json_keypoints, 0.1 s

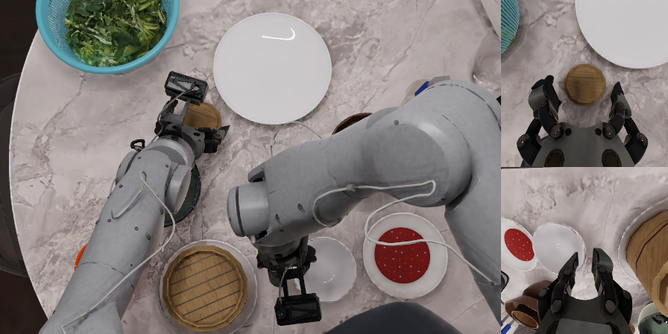R 247 -72 61, -38 -3 -93, 34 93 -17, 25. L 574 -54 31, 46 -48 -75, -71 -70 1, 96. Camera 225 19 1153, 20 -10 -98, -46 -89 0
{"right": {"points": [291.9, -68.3, 172.4, 239.2, -92.6, 65.1, 254.5, -51.0, 57.5]}, "left": {"points": [518.4, 3.3, 121.1, 532.4, -94.9, 31.9, 615.2, -13.0, 30.8]}}

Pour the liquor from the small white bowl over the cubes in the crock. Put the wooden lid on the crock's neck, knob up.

{"right": {"points": [288.4, -69.0, 167.2, 239.8, -82.6, 57.9, 246.6, -64.1, 54.4]}, "left": {"points": [518.4, 1.2, 106.6, 533.5, -95.3, 16.5, 614.4, -15.2, 16.3]}}
